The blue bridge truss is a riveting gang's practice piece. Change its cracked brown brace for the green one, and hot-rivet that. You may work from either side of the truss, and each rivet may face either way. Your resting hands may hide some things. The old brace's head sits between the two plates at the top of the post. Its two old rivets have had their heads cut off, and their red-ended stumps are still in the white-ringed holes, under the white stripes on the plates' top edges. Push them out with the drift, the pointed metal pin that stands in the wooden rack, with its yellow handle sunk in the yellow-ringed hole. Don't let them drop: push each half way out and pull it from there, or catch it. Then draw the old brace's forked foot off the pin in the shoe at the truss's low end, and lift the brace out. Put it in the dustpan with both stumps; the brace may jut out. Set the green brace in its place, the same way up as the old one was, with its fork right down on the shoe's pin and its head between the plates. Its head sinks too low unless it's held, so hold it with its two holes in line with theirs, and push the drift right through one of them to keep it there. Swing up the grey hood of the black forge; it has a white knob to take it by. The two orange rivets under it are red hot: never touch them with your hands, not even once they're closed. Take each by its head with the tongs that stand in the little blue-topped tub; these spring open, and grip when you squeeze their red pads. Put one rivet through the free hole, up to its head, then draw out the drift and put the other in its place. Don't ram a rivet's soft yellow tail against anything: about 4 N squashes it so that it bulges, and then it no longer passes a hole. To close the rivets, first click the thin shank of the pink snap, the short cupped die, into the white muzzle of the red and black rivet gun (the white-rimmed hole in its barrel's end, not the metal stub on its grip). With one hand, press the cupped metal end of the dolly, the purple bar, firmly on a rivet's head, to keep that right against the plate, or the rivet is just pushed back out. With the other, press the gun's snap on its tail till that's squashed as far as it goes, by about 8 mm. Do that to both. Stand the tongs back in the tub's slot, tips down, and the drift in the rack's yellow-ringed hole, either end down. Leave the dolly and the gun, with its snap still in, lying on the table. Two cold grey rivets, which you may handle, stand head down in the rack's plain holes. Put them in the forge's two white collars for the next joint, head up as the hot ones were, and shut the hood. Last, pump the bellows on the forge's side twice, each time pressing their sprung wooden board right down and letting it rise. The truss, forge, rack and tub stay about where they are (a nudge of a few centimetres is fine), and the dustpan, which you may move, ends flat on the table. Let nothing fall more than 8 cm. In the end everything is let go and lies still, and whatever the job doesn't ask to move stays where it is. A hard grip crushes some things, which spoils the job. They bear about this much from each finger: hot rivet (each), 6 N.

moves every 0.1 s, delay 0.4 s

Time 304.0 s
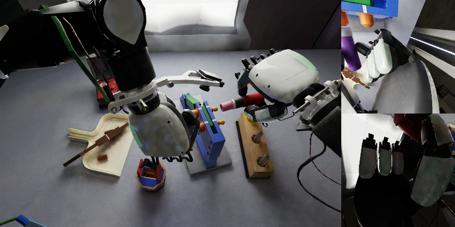C556 R539590318428569509528540413023 L499590307491583555523556420020

R496499499 L505499500
R497499499 L504499500
R498499499 L504499500
R498499499 L504499500
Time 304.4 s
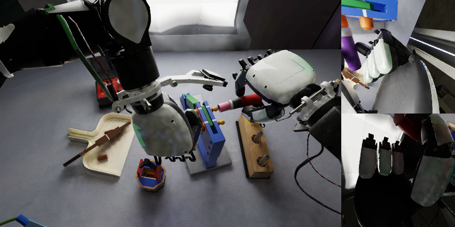C556 R538591318428569509528540413023 L500590307491583555523556420020

L504499500
L504499500
L503499500
L503499501
L503499501
L503499500
L502499500
L502499501
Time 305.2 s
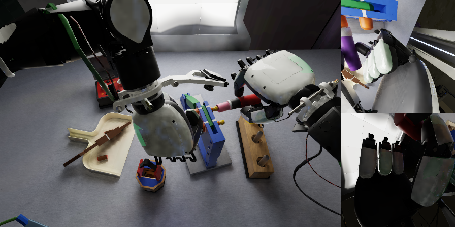C556 R537590317428569509528541413023 L500590307490583555522555420020

L502499501
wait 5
R499500500
R498500500
R496500499
R495500498
R496500498
R495500498
R494500498
R494500498
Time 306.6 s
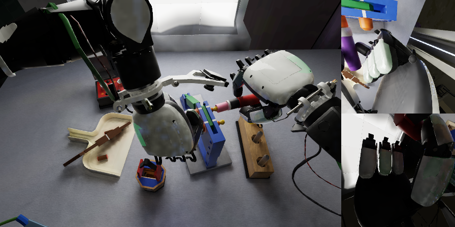C556 R536590317428569509528541413023 L500590307490583555522556420020

R493500497 L502499500
R491500496 L502499501
R491500496 L502499501
R490500495 L503499500
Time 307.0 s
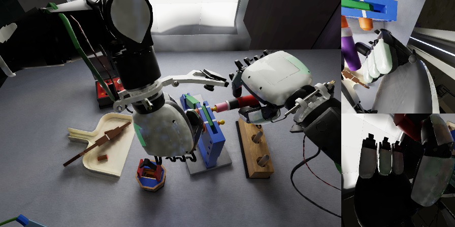C556 R536590317429569510527541413023 L500590307490583555522556420020

R490500495 L503499500
R489500495 L503499501
R488500495499497501490 L503499501
R488500494499497501490 L503499500
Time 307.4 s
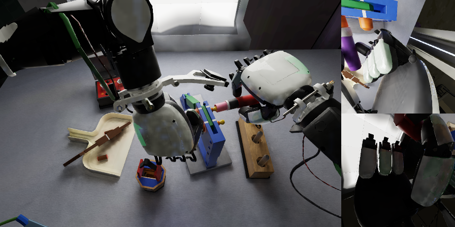C556 R536590317429570511527541413023 L500590307490583555522555420020

R488500495499498502490 L503499500
R488500494499498502490 L503499501
R488500494499497502490 L503499501
R488500494499497502490 L503499501
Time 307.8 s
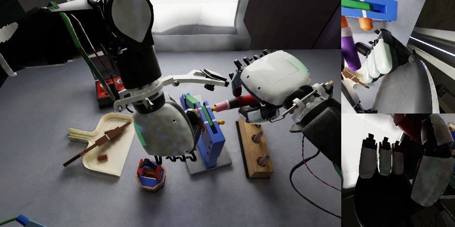C556 R536590317430570511527541413023 L500590307490583555522555420020

R488500494499497503490 L503499501
R490500495499498502490 L503499501
R493500496 L503499501
R496500498 L503499501
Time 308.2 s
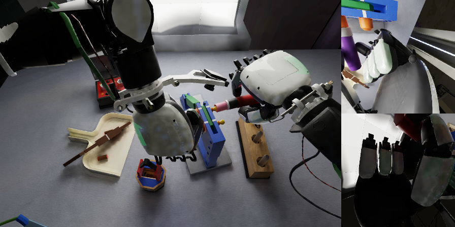C556 R536590317430570512526541413023 L500590307490583555522555420020

R496500498 L503499500
R497500498 L503499500
R497500498 L503499501
R497500498 L503499501
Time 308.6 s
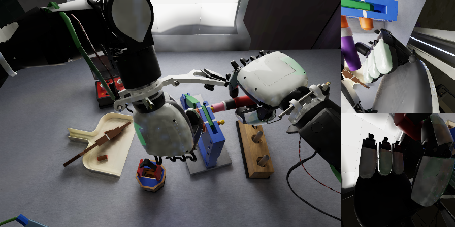C556 R534590317429570511527541413023 L500590307490583555522555420020

R497500498 L503499500
R496500498 L503499500
R497500498 L503499501
R502500500 L502499500
R507501502 L501499500
R512501503 L499500500
R516501505 L497501499
R519501506 L493501498
R522501507501502497490 L489502497
R522500503502503497490 L490502493
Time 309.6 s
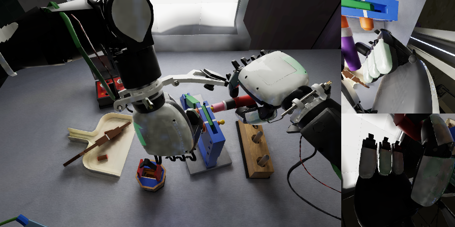C556 R534590317427568509527541413023 L500590307490583555522556420020

R522500499502503497490 L490502489
R520500498501503497490 L491503488
R520500499501504497490 L492503487
R520499500502504497490 L493503486498500502490
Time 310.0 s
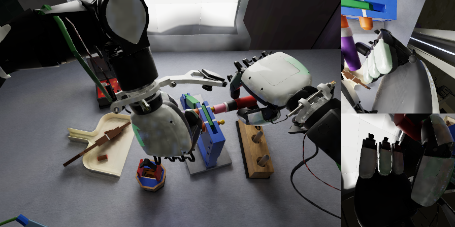C556 R535590316426567506529540413023 L500590307492582556523556421020

R519498500502504497490 L494504484498500502490
R519499501502503497490 L494504485497500503490
R518499502502503497490 L493504489497500503490
R517501501501503496490 L493504490498500503490
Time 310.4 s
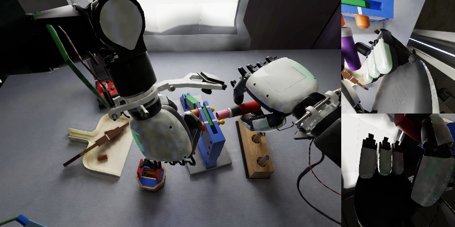C556 R536591312426567505530540413023 L500589305492582557525557422020

R515501500501503496490 L493504489498501503490
R514502499500503497490 L494504488497501503490
R513502498500502497490 L495504487497501503490
R513501500501502498490 L496504487497501502490
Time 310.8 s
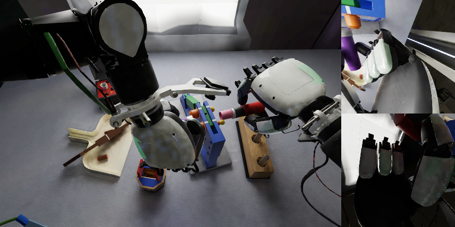C556 R538590311426567508529542414023 L501589302492582557525557422020

R514500503502503497490 L496505487497502502490
R512500504501503497490 L497505488496502502490
R510499504501502498490 L499505489496502502490
R510499505501502498490 L500504490496502502490
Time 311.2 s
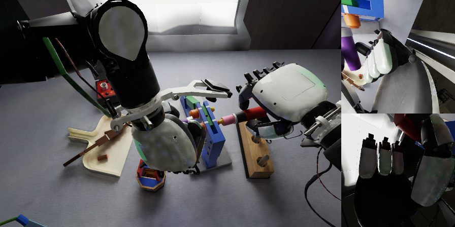C556 R538591308426567506529540413023 L501589301491581558525558423020

R509499505502502497490 L502504490496502502490
R508500505502503497490 L503504490496502502490
R507500504501503498490 L504504490496502502490
R506500504 L506504490497502501490
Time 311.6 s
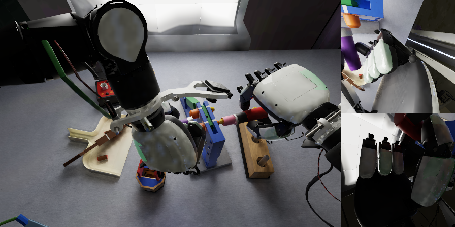C556 R538590308426567507529540413023 L501589301491581559525559423020

R507500504 L506503489497503501490
R506500504 L507503489497503500490
R506500503 L507503489497503500490
R507500503 L506503489497503500490
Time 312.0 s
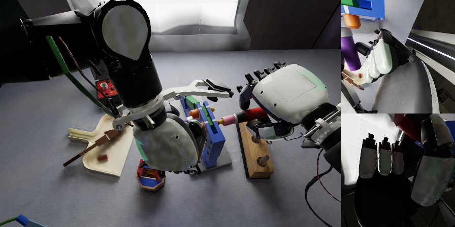C556 R538590308427568508528541413023 L501589302489581558525558423020

R506500503 L506503489497503500490
R507500503 L506503489497503500490
R506500503 L506502489497503499490
R506500503 L506503489497503499490
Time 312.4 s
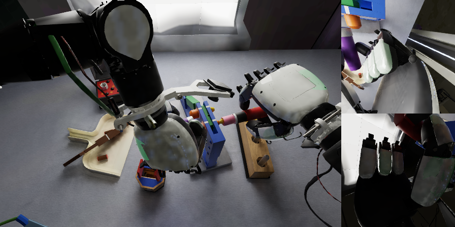C556 R538590308427568508528541413023 L501589302488581558525559423020

R505500503 L506503489497503500490
R505500503 L506503488497503500490
R504500502 L506503488497503499490
R503500502 L506503488497503499490
R502500501 L506503488497503500490
R502500501 L506503488497503500490
L506503488496503500490
L506503488497503500490
L506503488497503499490
L506503488497503499490
L501504491497503499490
L497504492496503499490
L495505493496503500490
L494504491496502501490
L492504489497501501490
L491504488497501501490
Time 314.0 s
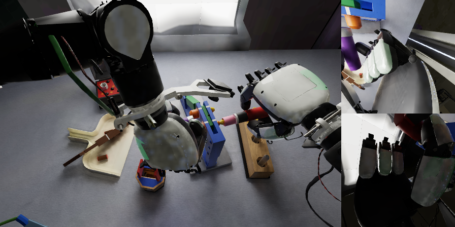C556 R539590308428569509528540413023 L501589302490581558525559423020

L492505486497501502490
L493505486496500503490
L495505488496501503490
L496505489496502503490
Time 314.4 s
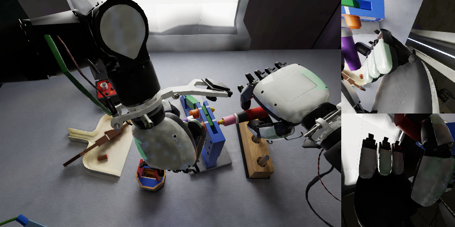C556 R539590308428569509528541413023 L501589302492581558525558422020

L496505489496502503490
L496505489496502503490
L496505489496502502490
L496505489496502502490
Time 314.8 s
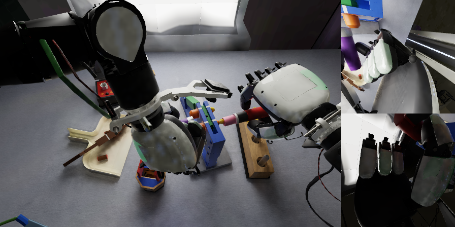C556 R539590308428569509528541413023 L501589301492581558526558423020

L495505489496502503490
L497504490497501502490
L496503496
L493502505
L493501505
L495500504
L496500503
L498500502
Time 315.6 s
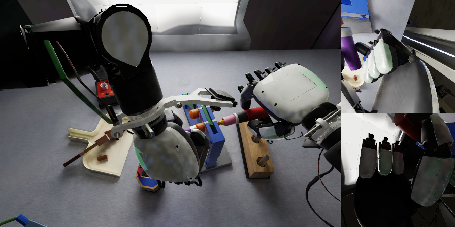C556 R539590308428569509528541413023 L502590297493583555523555420020

hold
hold
hold
L500500501500500501490
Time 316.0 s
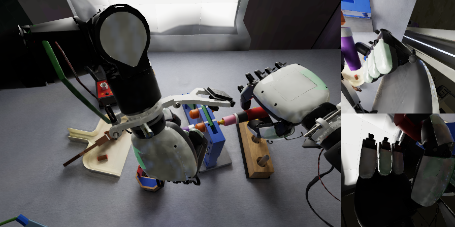C556 R539590308428569509528541413023 L501590297492583555523555420020

L501500501499499503490
L503500501
L507500500
L508499500
L507499500
L506498500
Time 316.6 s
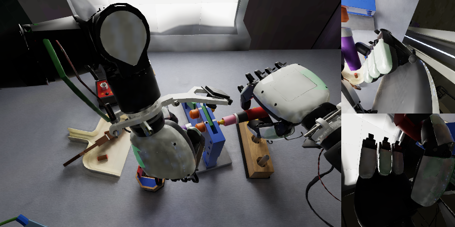C556 R539590308428569509528541413023 L500590298489583555524556420020

L506498499
L506498500
L505498499
L504498499
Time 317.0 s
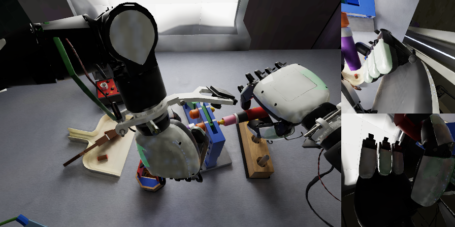C556 R539590308428569509528541413023 L501591298488583554523556420020

L504498500
L504498500
L504498499
L503498500
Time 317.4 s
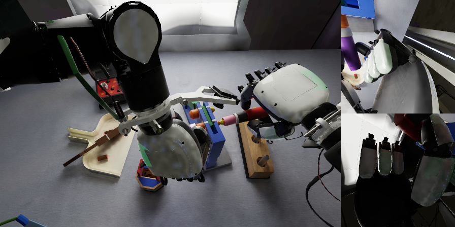C556 R539590308428569509528541413023 L502590298488583554523555420020

L503499500
L502499500
hold
hold
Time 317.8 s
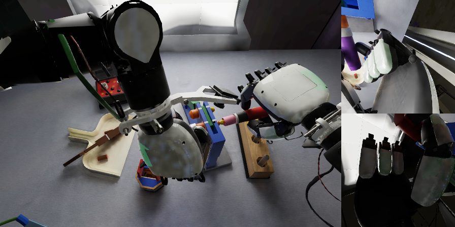C556 R539590308428569509528541413023 L502590298488583554522555420020

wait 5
R499500500 L503499501
R498500500 L505499501
R497500500 L506499500
R496500499 L506499500
R495500499 L506499500
R496500498 L506499500
R497500499 L506499500
R498500499 L505499500
R498500499 L505499500
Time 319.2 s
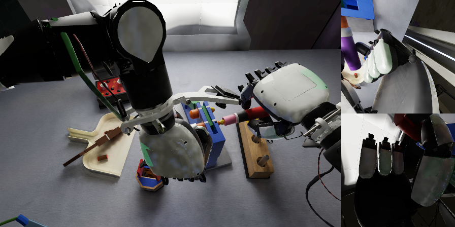C556 R539590309428569509528541413023 L502590298487583554522556420020

R498500499 L506499500
R498500499 L505499500
L505499500
R497500499 L506499500
R496499498 L506499500
R495499498 L506499500
R495500497 L507499500
R494500497 L507498500
R494500497 L507498500
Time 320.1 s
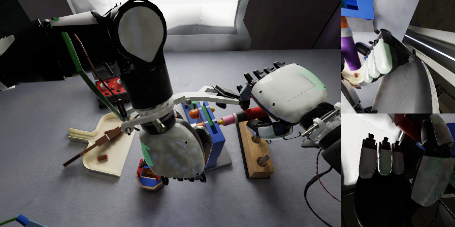C556 R538590309428569509528541413023 L502590298486583554522556420020

R492500496 L507498500
R491500495 L508498500501501497490
R491500495 L508498500501501497490
R490500495499497502490 L507498501
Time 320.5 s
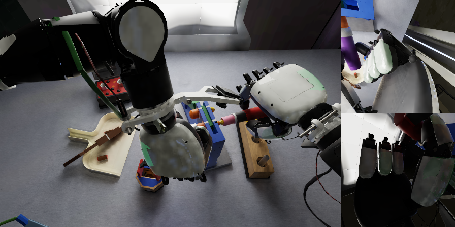C556 R538590308429570510527541413023 L502590298486583554522556420020

R489500494499497502490 L507498501
R489499495499498502490 L507498501
R490499495 L507498501
R490499494499498502490 L507498501
